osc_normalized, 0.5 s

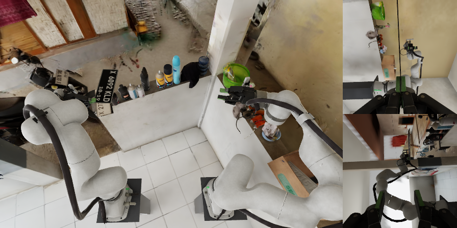R 424 -291 395, 21 98 0, 0 0 -100, 56. L 464 418 297, 12 -99 -2, 0 -2 100, 4. Camera -138 -30 1186, 49 0 -87, -2 -100 -1

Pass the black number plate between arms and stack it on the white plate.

[0.000, 0.000, 0.000, 0.000, 0.000, 0.000, -0.22, 0.141, 0.660, -0.329, 0.001, 0.003, 0.221, 0.99]
